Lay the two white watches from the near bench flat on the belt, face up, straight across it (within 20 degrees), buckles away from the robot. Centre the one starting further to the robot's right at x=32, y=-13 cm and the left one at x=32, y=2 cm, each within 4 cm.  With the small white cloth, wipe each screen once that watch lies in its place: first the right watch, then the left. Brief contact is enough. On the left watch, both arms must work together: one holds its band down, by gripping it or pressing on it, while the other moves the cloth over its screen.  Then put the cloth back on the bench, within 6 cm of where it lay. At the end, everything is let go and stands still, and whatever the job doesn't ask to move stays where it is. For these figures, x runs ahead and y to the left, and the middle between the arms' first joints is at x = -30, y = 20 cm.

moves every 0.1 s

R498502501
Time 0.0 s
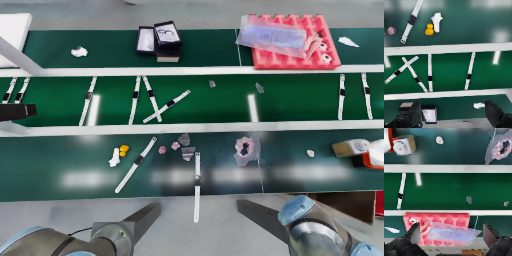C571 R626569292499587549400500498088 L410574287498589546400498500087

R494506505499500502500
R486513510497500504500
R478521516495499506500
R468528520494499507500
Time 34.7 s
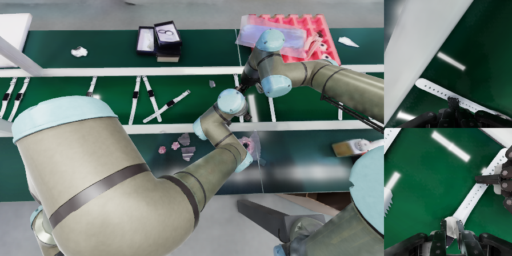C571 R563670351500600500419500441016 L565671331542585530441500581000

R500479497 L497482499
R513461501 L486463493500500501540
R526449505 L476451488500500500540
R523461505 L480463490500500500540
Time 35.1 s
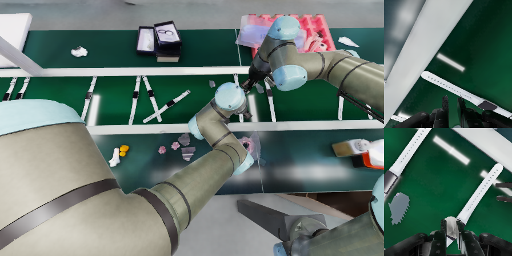C571 R569657351500600499419500441015 L559659328541586530441500581021

R509482503 L492484496500500499534
R499497501 L501499500500500500522
R499497502 L501499500500500500510
R499497501
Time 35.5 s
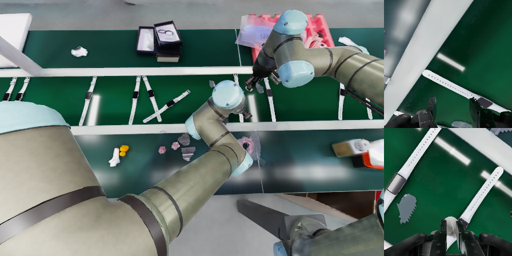C571 R570655351500600499419500441015 L558657327541586530441500581049

R499497501
R499498501
hold
R505499499
R522498492500503500490
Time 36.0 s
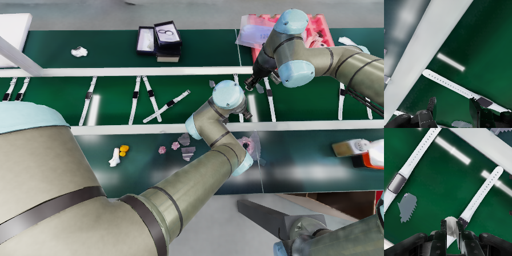C571 R571655351500600500419500441015 L559657327541586530441500581049

R547498481500507500490
R569499468499511500490
R583501455500514500490
R589503441500516500490
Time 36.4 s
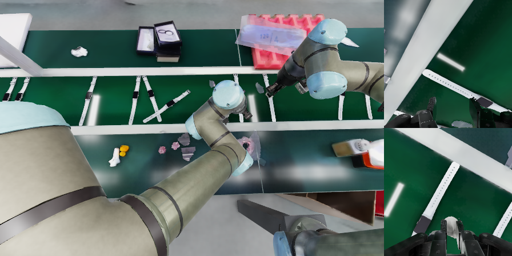C571 R596654339500600500411500454015 L559657327541586530441500581049

R588506428500518500490
R581509419499518500490
R570513413500519500490
R557517411500518500490
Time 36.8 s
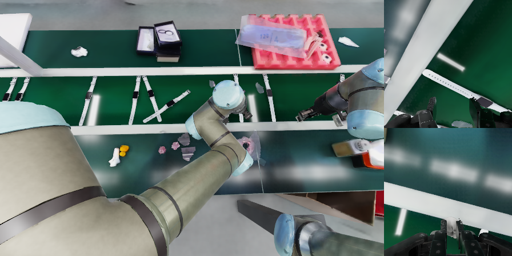C571 R624658309500600500403500476015 L559657327541586530441500581049

R542519414500517500490
R528520423500515500490
R517519435500513500490
R509516451500510500490
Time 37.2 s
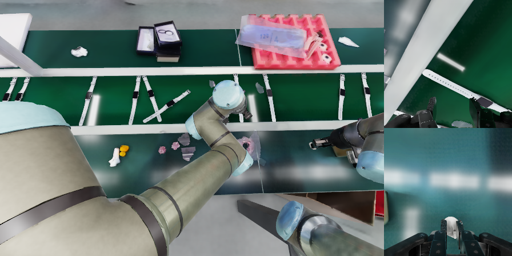C571 R634664285500600500400500493015 L559657327541586530441500581049

R504510470499506500490
R501505486
R500502496
R499502498
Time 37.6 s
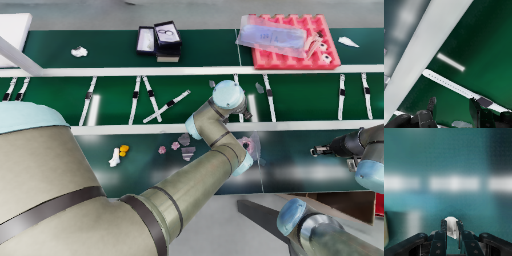C571 R635666277500600500400500498015 L559657327541586530441500581049

R499502498
R499502498
R499502498
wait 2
R500503500
R500506500
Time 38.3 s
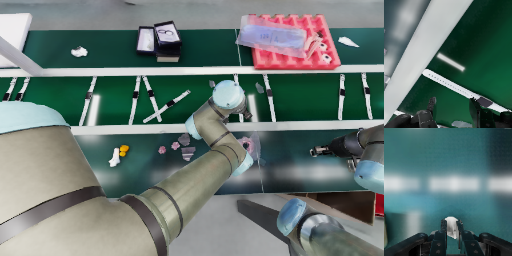C571 R635666277500600499400500498015 L559657327541586530441500581049

R500509500
R500509499
R500508500
R500507500
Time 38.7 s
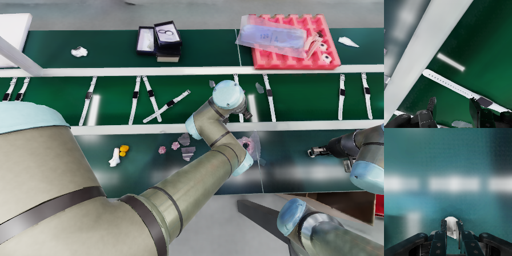C571 R635670277500600499400500498015 L559657327541586530441500581049

R500506500
R500505499
R500503500500500500534
R500502500500500500534
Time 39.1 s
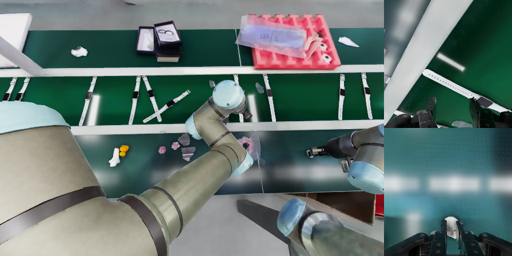C571 R635671277500600499400500498020 L559657327541586530441500581049

R500500500500500500534
R500500500500500500525
R500500500500500500512
hold
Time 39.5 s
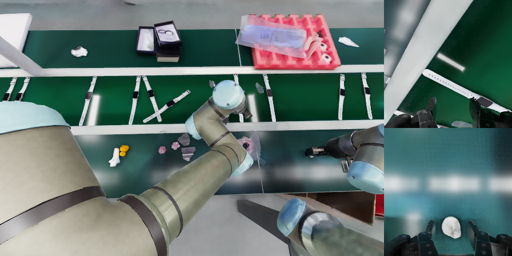C571 R635671277500600499400500498049 L559657327541586530441500581049

R500490500
R500480500
R501463501
R501456502
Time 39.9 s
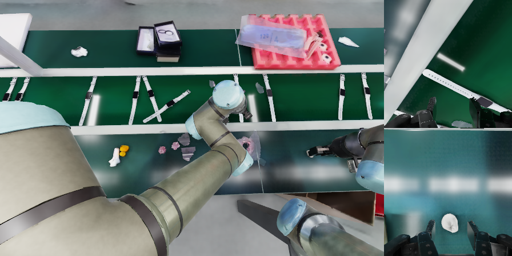C571 R635663277500600499400500498049 L559657327541586530441500581049

R501453502
R501457502
R501473501
R501488501
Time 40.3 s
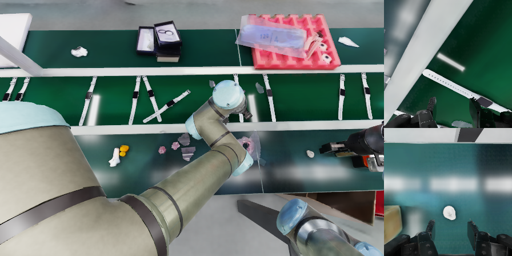C571 R635650277500600499400500498049 L559657327541586530441500581049

hold
hold
hold
hold
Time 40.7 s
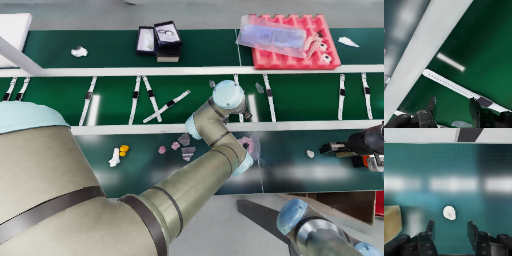C571 R635650277500600499400500498049 L559657327541586530441500581049

hold
hold
hold
hold
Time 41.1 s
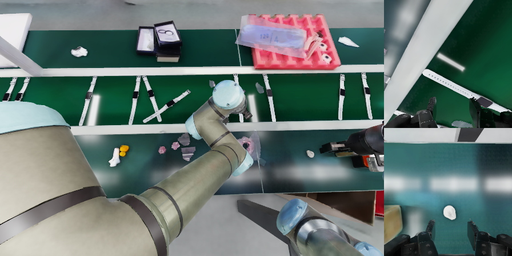C571 R635650277500600499400500498049 L559657327541586530441500581049

hold
hold
hold
hold
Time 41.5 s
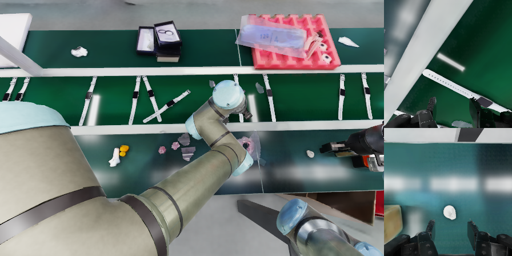C571 R635650277500600499400500498049 L559657327541586530441500581049

done
